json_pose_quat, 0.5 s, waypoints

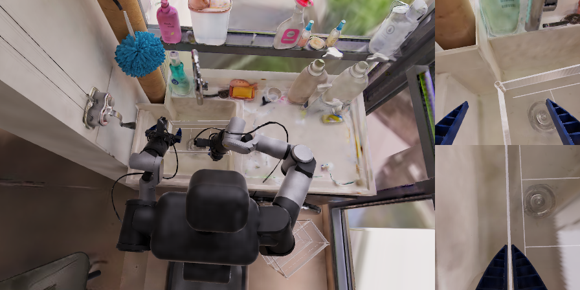R 338 15 27, -1 37 -93, 100 0 -1, 5. L 433 222 81, 79 -11 -61, -14 -99 -1, 102. Camera -2 -22 1209, 31 0 -95, 6 -100 2
{"right": {"position": [0.338, 0.015, 0.027], "rotation": [0.135, -0.694, -0.696, -0.128], "gripper": 0.005}, "left": {"position": [0.433, 0.222, 0.081], "rotation": [0.028, 0.894, -0.065, 0.442], "gripper": 0.102}}

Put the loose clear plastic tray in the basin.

{"right": {"position": [0.336, 0.046, -0.040], "rotation": [0.170, -0.682, -0.694, -0.157], "gripper": 0.000}}
